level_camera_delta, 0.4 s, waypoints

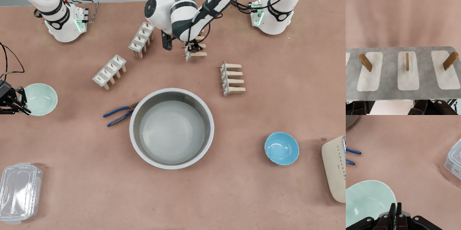R -599 874 319, 38 88 -28, -66 5 -75, 7. L 97 947 678, 55 82 17, -9 -15 98, 61. Camera 1042, -3 95 32, 100 3 0

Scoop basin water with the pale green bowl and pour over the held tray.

R426554538490517473493 L532512519485507493460
